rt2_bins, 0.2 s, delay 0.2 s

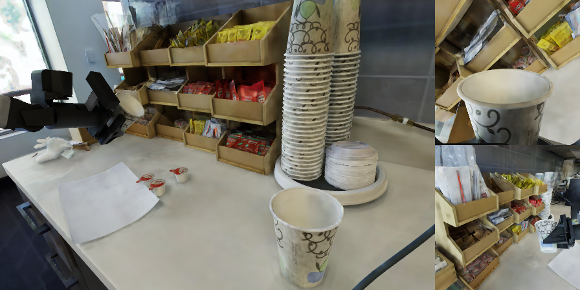R 502 177 124, 93 25 -28, -2 -72 -70, 66. Camera 206 -502 320, 67 63 -39, 66 -75 -10

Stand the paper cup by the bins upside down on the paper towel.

0 120 124 131 147 149 125 35
